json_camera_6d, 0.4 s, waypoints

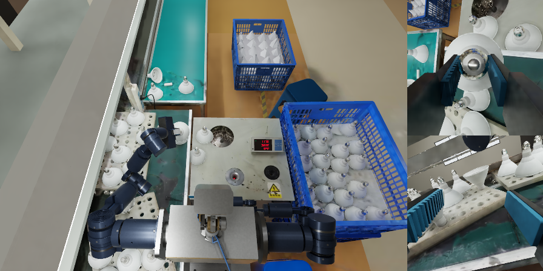R -67 342 1196, -100 1 5, 4 -60 80, 60. L -144 -20 1293, 33 -5 94, 13 99 1, 26. Camera 1407, 0 -52 -85
{"right": {"position": [-0.067, 0.342, 1.196], "rotation": [-0.039, -0.803, -0.594, 0.035, -0.595, 0.803], "gripper": 0.060}, "left": {"position": [-0.144, -0.020, 1.293], "rotation": [0.936, -0.122, -0.330, 0.133, 0.991, 0.010], "gripper": 0.026}}

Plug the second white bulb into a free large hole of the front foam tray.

{"right": {"position": [-0.010, 0.233, 1.202], "rotation": [0.096, -0.927, -0.362, 0.122, -0.350, 0.929], "gripper": 0.059}, "left": {"position": [-0.105, -0.050, 1.258], "rotation": [0.830, 0.487, -0.273, -0.363, 0.842, 0.398], "gripper": 0.000}}
